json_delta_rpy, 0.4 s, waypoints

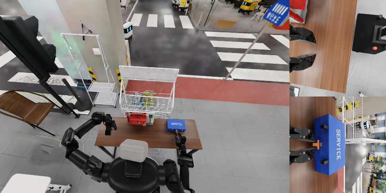R 428 -426 93, 89 0 -46, 0 -100 0, 18. L 395 287 196, 0 0 -100, -13 99 0, 28. Camera -45 -56 1357, 62 2 -79, 5 -100 1

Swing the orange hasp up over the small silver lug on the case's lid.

{"right": {"position": {"x": 23.4, "y": 1.8, "z": 12.9}, "rotation": {"roll": 0.0, "pitch": 6.7, "yaw": 0.4}, "grip": 0.17}, "left": {"position": {"x": 0.0, "y": 0.1, "z": 0.0}}}
